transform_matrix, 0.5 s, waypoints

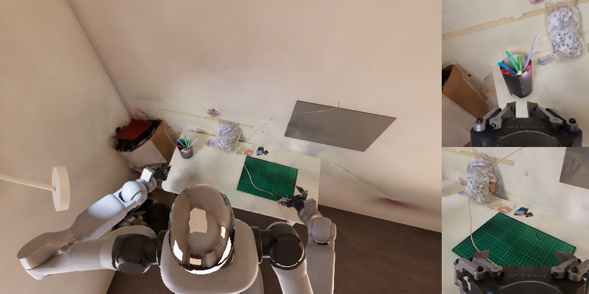R 297 -347 163, 79 21 -58, 25 -97 -1, 102. L 452 222 163, 72 -31 -62, -50 -85 -15, 18. Camera -121 -45 1330, 50 0 -87, -4 -100 -2
right matrix: 0.561 0.255 0.788 0.297 0.142 -0.967 0.211 -0.347 0.816 -0.007 -0.578 0.163; gripper: 0.102
left matrix: 0.478 -0.502 0.720 0.452 -0.422 -0.851 -0.313 0.222 0.770 -0.154 -0.619 0.163; gripper: 0.018

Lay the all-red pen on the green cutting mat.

left matrix: 0.122 -0.830 0.544 0.515 -0.753 -0.435 -0.494 0.234 0.647 -0.349 -0.678 0.173; gripper: 0.016
